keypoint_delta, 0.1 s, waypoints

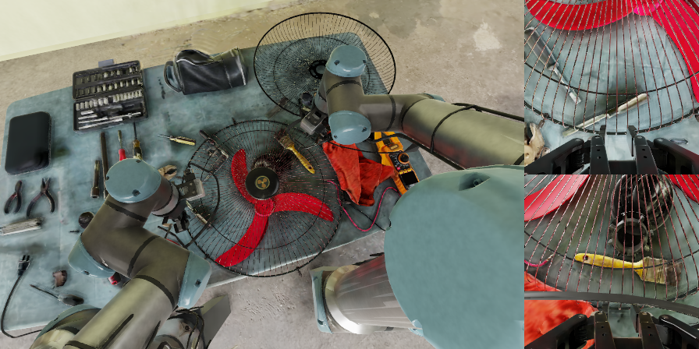R 165 695 388, -3 100 0, -72 -2 69, 33. L -225 687 137, -3 100 2, 34 2 -94, 31. Camera 757, 0 94 34, 100 0 0

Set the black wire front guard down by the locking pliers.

R460446499476499525524500479 L461456500488499529508500471
